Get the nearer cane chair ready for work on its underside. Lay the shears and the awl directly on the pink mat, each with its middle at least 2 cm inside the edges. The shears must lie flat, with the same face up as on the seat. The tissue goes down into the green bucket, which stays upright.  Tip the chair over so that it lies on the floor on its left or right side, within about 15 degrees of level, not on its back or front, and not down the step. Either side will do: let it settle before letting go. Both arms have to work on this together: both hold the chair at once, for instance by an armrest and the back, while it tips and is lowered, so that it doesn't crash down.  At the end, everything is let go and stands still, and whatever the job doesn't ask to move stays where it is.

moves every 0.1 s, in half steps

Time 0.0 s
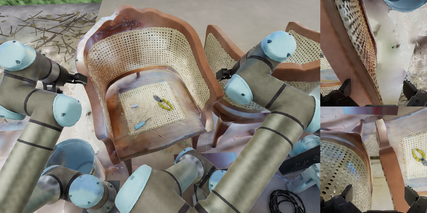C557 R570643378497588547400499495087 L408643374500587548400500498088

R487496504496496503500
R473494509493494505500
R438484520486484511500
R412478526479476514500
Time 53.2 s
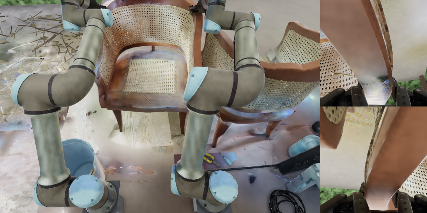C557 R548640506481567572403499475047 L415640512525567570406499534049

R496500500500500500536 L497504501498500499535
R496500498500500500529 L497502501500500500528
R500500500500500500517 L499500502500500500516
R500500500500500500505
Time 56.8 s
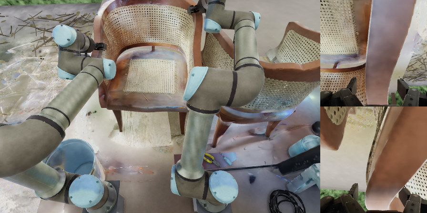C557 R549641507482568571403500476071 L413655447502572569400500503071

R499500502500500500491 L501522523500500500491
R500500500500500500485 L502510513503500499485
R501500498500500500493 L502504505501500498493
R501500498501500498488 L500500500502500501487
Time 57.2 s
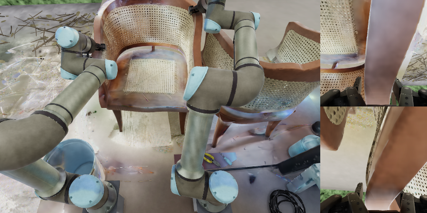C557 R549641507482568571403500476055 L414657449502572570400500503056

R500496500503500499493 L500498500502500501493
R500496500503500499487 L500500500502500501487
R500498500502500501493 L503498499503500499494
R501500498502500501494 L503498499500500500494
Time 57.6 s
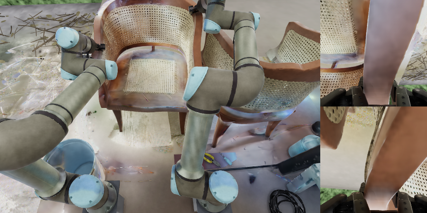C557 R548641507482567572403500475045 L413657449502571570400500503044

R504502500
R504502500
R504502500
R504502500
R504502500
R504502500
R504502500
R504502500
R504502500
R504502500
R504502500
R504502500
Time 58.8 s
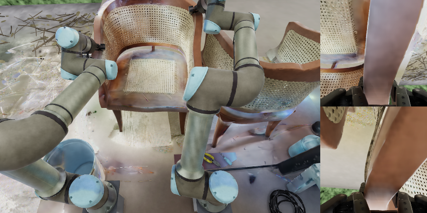C557 R548641507482567572403500475045 L413657449502571570400500503043

R503502499498500499460 L502498501501500498460
R502502501498500499460 L502498501500500500460
R504500502498500499460 L505496503500500500460
R504500505 L506494505
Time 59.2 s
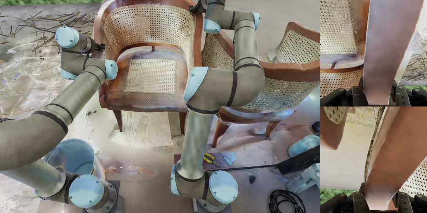C557 R548641506482567572403500475045 L413657449501572570400500503043

R510500507499500502490 L508490506
R512500508 L512488508
R514500512 L515484510502502501490
R516502513 L516482513501502503490
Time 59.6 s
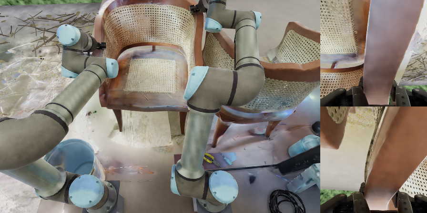C557 R550641508481568571403499475045 L415656450501572570400499503043

R521502516499500502490 L519480516
R523502516498500504490 L519478519498502504490
R524502519497502505490 L519474528
R527502518498506504490 L517472536498504504490
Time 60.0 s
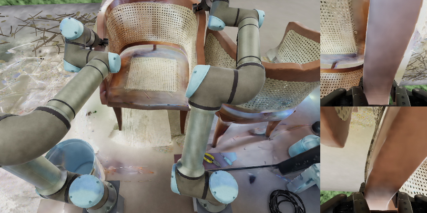C557 R553641510480568570403496476045 L417652454500573569400497504043

R519502512498510504490 L503476551498508504490
R512502506499512502490 L489480560498512504490
R499502497499514502490 L472488571499516502490
R491502491500516500490 L461492575500518500490
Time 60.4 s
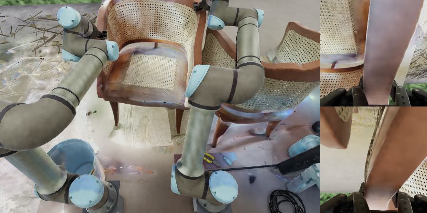C557 R555641511483569571402494482044 L416649463503574568401495510043

R487502486500520500490 L458496582502520501490
R485502485500520500490 L459496583502520501490
R482502486500518500490 L463500575503518499490
R481502485501516498490 L464504565501516498490
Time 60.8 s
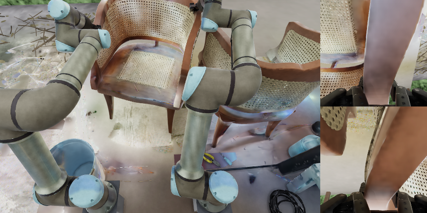C557 R552641508493569572400494495045 L407649479512573567403495523043

R473502486502512496490 L464512542502512496490
R470502484502508496490 L466518527502510496490
R469502486502504496490 L469522508502506496490
R472502488502502496490 L473520504502504496490
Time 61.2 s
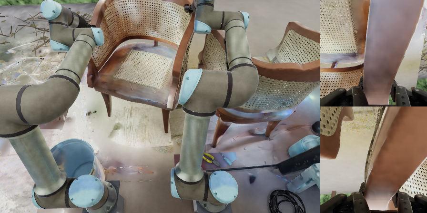C557 R547641506497568573400496500045 L401651483517573567404497528043

R476502490503502495490 L479520496
R478502491 L480520494502500496490
R483502493 L487516495
R487502495501500498490 L491512495502502496490
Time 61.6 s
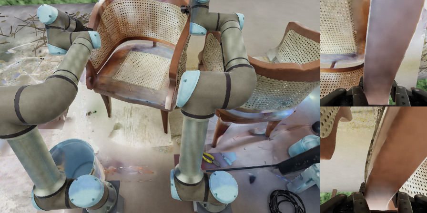C557 R542641504499567574400498500045 L396655482518572567404498527043

R495502497499500497535 L497506496501502498538
R498502499499500497535 L501504498501502498538
R502502501498500499535 L504500502501500498538
R502502501502500501529 L502500501501500498530
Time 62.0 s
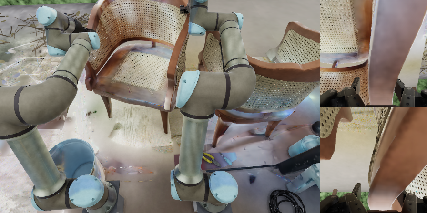C557 R541641503500568574400499500069 L396655482519571567404499528067

R499502502502500501517 L500502500500500500519
R499502502502500501505 L500502500500500500507
hold
hold
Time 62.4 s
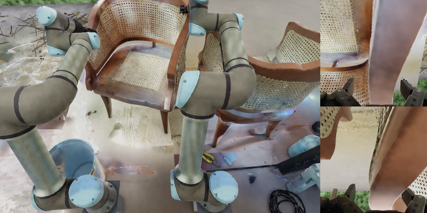C557 R542641504500567574400499501080 L396655482519571568404499528080

hold
R498492490 L497492492
R499484479 L496482482
R500466462 L489464465
R501454451 L485450456
R507430425503500499500 L496430435502508510500
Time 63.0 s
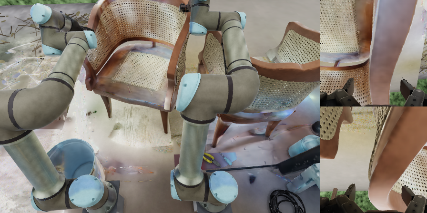C557 R541636498499567574400499500080 L395651477519571567404500528080

R513414405504500500500 L513414419504518518500
R528398381517502502500 L558416415511540540500
R540396372527502505500 L594432427515556553500
R552400360546504502500 L622454446519568564500
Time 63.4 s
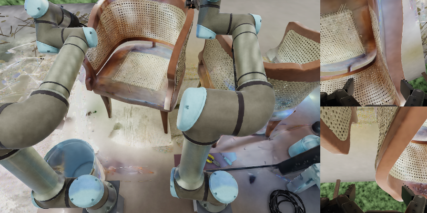C557 R546617476499557582400497501080 L406636462519572567418474551080

R556408358557506498500 L622466455517568563500
R552432360566510494500 L625478463519568564500
R546450368568510495500 L624482465520568562500
R535478381567508492500 L624486470522568561500
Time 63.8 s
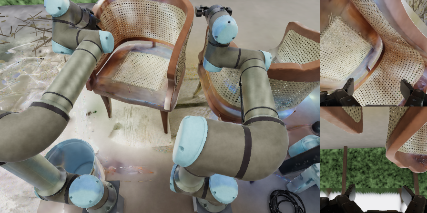C557 R555605451505520598400499505080 L429633455520571567463442573080

R527494388564508490500 L626488471522568561500
R513516392557508489500 L626492471522566561500
R503528391556508491500 L626492471524566562500
R488550381552508495500 L624494470525566560500
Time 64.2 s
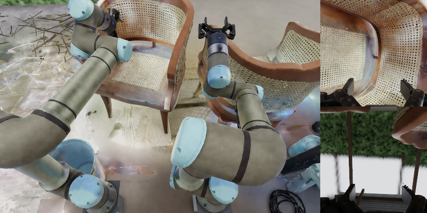C557 R557608431510481598401502510080 L452632450521570569520428566080

R478568374550508503500 L627494469527568561500
R459594375535506520500 L627498469527566561500
R447610385523502534500 L628498467529566562500
R428626404502496544500 L626502466531564561500
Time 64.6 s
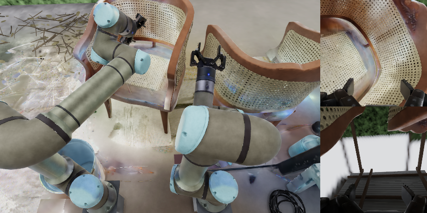C557 R549625409517464592402486512080 L475632445524566571570437535080

R418630419492492545500 L627502464531564561500
R399630439479488541500 L628506465533562562500
R390628447471488534500 L631506464533562562500
R383628462462490521500 L635516471536560561500
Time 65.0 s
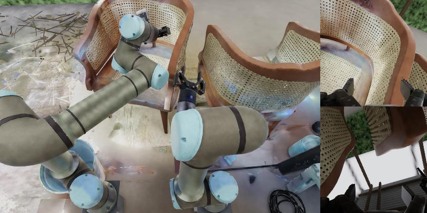C557 R531648398518481597407464510080 L499633438528561574594468491080

R383630469457494509500 L636520476536558561500
R389636488450504488500 L614536505529542549500
R397638503442512472500 L590546531521528533500
R425618518448516457500 L550540542509512514500
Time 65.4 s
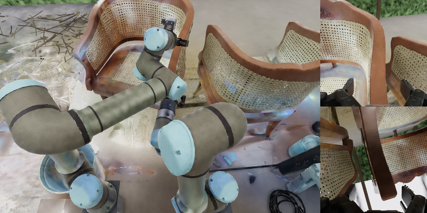C557 R511673396521511597406477523080 L518640440530557577593499464080

R451590520458514456500 L528528533503506506500
R482552522475508465500 L507510517
R492530523486506479500 L502504510
R503510515497502494500
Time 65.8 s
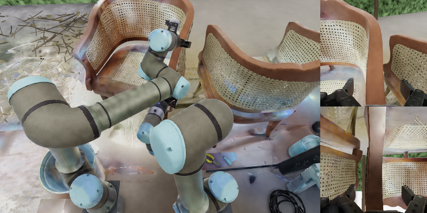C557 R507683400529521593405499530080 L521643443531557576593501463080

R503504508
hold
hold
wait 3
R507502508 L502506510
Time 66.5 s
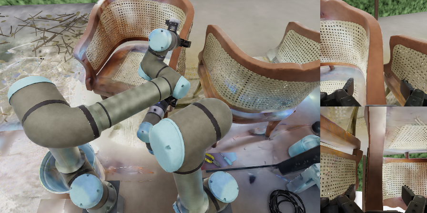C557 R507683400530521593405500530080 L521642443531557577593501463080

R513504518 L506512519
R520512544498500499500 L513528540501500498500
R526516563 L519538555
R524516567497500501491 L521540556503500499491
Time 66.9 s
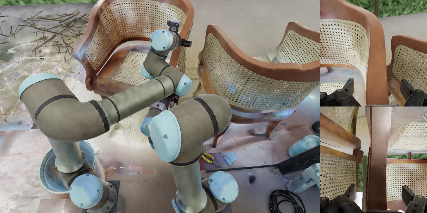C557 R511685408530522593405500531080 L523647451531556577593500463080

R518514557497500501491 L519534546503500499491
R510510541497500501482 L513524532503500499483
R510510532498500499491 L509520525500500500491
R505506516500500500485 L505510512499500502485
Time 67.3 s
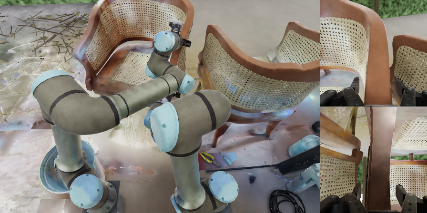C557 R513687415530523593405500531062 L525652457531555577593500463063

R501504507501500498493 L502506505497500501493
R497500501503500499488 L500502500497500501487
R497500501503500499493 L500500500498500499493
R499500502502500501487 L500500500500500500487
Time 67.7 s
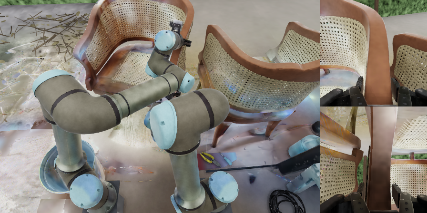C557 R514687416530522593405500531050 L526652457531556577593500462050

R499502502500498500493 L500500500498500499494
R499502502500498500494 L500502500497500501494
hold
hold
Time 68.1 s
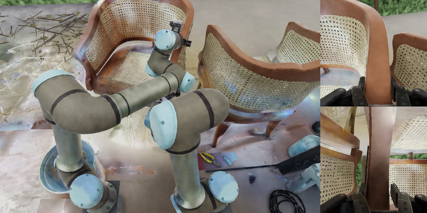C557 R513687416529522593405500530045 L526652457531557576593500462043

hold
hold
R502498501501502498460 L497498501500500500460
R499498502501502498460 L496496503500500500460
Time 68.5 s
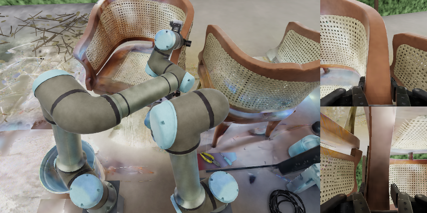C557 R513687416530522593405500530045 L526652457531557576593500462043

R499496502501502498460 L495496504500500500460
R498496504 L495494504
R497494505 L495492506
R496490507 L493490510
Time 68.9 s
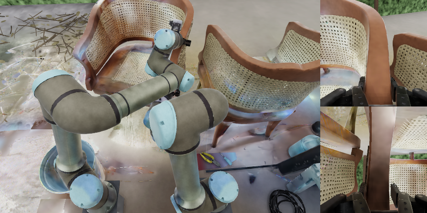C557 R513686417530522593405501531045 L525652457531557576593500462043

R494486508498500499490 L492488512498500499490
R493484510 L489486512
R489480512498500499490 L487484516497500496490
R488478514498500499490 L486482518
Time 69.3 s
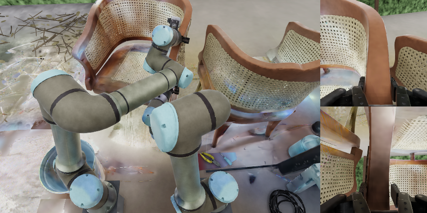C557 R512684418531523592405502531046 L523650460532557575593498462043

R484472519497498496490 L481476524497500496490
R481468519 L480474526495500497490
R478464525497498496490 L475472530496500495490
R476464524496500498490 L477472531496500495490
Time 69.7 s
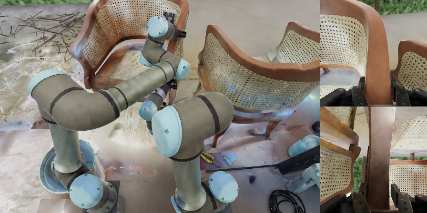C557 R509679422531525592405505530046 L519645464533559574593495463044

R477462526497498496490 L475472535496500495490
R481462528497498496490 L479472536495498497490
R484462535496496495490 L478470543496496495490
R488460536496496495490 L479470545497496494490
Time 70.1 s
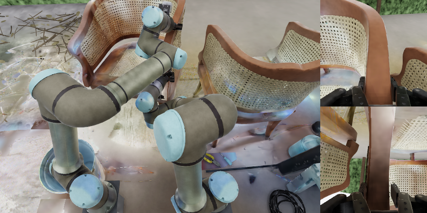C557 R506674427531527591405508530046 L516641470533560573593493464043

R494460542497494494490 L480468551495494493490
R497460546497492494490 L481468553495492493490
R503458551497490494490 L482468561495490493490
R505458555497488494490 L481468562495490493490
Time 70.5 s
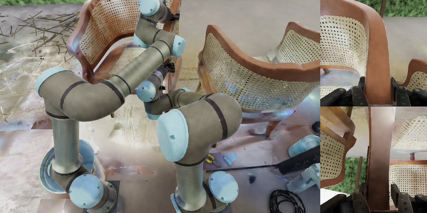C557 R506667435528528592404513525046 L512635480533560573594487468043

R512456560496484491490 L480466569494486490490
R513454566496482491490 L477466571494482490490
R516452574498478487490 L473464578495478488490
R500500500500500500490 L500500500500500500490
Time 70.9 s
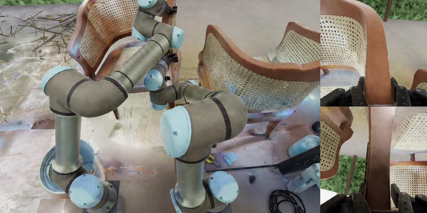C557 R508661445521530593403518517046 L509631487530560574595484474045

R500500500500500500490 L500500500500500500460
R502496501 L506502497498500499460
R497500494 L506502497500500500460
R493506483 L507508483
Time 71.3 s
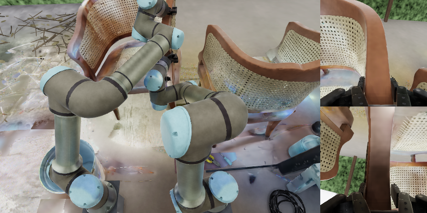C557 R508662444522531593403518517046 L509631486530560574595484474045

R492510476 L509506487
R491506482 L507506483
R496500491 L504502488
R496502491 L506506480
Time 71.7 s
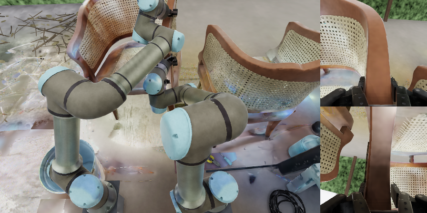C557 R507663441522531593403518517046 L509632484530560574595485474044

R497500492 L514508473
R497498492 L514508478
R497494496 L514504487
R493496492 L508502484
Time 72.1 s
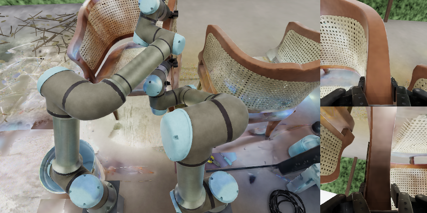C557 R508665439522531592403519517046 L510633483530559575595485474044

R493494492 L512504477
R493494492 L509506478
R495494497 L508504475
R497494501 L508504475
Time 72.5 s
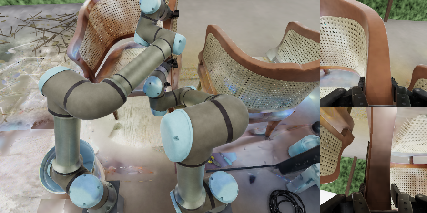C557 R508665438522531592403518517046 L510633483529559575595485474044

R495492504502498501514 L506506476496502498517
R496494507502500501514 L509508482496502498516
R500500500500500500514 L500500500500500500517
R500500500500500500511 L500500500500500500512
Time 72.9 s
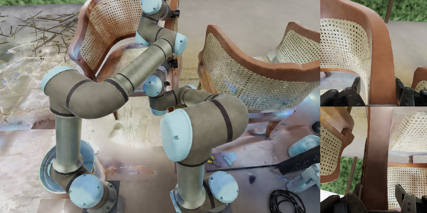C557 R508665439522531592403518517060 L511634485529559575596486474060

L497502492
R495494504 L496498498
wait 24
R498500499 L499500497
R497502496504500500500 L498502495
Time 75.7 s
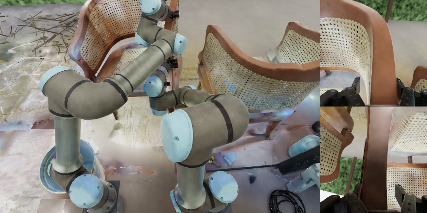C557 R508665438522531593403518517060 L511634484529559575596486475061

R497506492506500501500 L498504487501500498500
R497512489509500500500 L497504485
R497516489509498500500 L493504483502498496500
R497518489509498500500 L490502484
